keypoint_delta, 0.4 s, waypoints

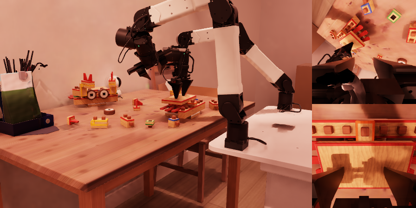R 107 242 1325, -5 100 4, -51 1 -86, 70. L -5 129 1115, 21 70 68, -88 44 -17, 40. Camera 334, 0 21 98, 100 0 0

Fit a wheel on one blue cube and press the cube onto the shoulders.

R500486501494501504489498496 L525469468426498486442529501
